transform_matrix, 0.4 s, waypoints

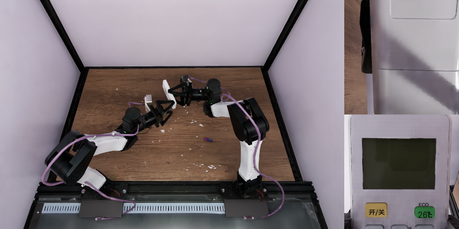R 369 8 226, -5 100 7, 9 7 -99, 54. L 306 9 212, 54 -84 -4, -7 -10 99, 83. Camera -177 -1 946, 52 1 -85, 0 -100 -1
right matrix: 0.995 0.092 -0.050 0.369 0.043 0.075 0.996 0.008 0.095 -0.993 0.070 0.226; gripper: 0.054
left matrix: 0.841 -0.075 0.536 0.306 0.528 -0.097 -0.843 0.009 0.115 0.992 -0.042 0.212; gripper: 0.083

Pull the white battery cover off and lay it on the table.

right matrix: 0.994 0.098 -0.044 0.369 0.037 0.075 0.996 0.009 0.101 -0.992 0.071 0.226; gripper: 0.012
left matrix: 0.824 -0.093 0.559 0.315 0.552 -0.090 -0.829 0.007 0.127 0.992 -0.023 0.222; gripper: 0.082
